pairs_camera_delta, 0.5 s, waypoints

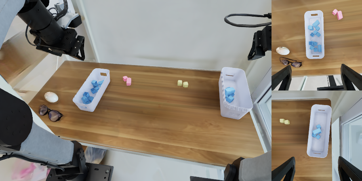R 371 -97 441, 12 28 95, 98 12 -16, 69. L -211 -117 494, 9 34 94, 96 21 -17, 80. Camera 550, -7 -68 -73

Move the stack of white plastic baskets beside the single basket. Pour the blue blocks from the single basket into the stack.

R: position x=+63 y=+22 z=+86 rotation rx=-0.4 ry=-0.1 rz=+7.2 grip=-29 | L: position x=-10 y=+52 z=+43 rotation rx=-9.8 ry=+2.6 rz=+37.3 grip=-20
